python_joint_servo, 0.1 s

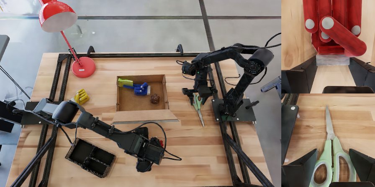R joints -48 102 42 -63 -25 -147, 45 -319 18, -66 -3 -75, -4 100 0, 57. L joints -24 140 115 -51 -7 -25, -191 -27 14, 2 -25 -97, -100 -4 -1, 49. Camera -253 8 834, 40 -2 -92, -2 -100 1
right.servo_j([-0.830, 1.783, 0.733, -1.098, -0.439, -2.571])
right.gripper.move(0.057)
left.servo_j([-0.415, 2.446, 2.000, -0.899, -0.124, -0.441])
left.gripper.move(0.049)

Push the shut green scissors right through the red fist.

right.servo_j([-0.828, 1.795, 0.728, -1.080, -0.434, -2.568])
left.gripper.move(0.005)
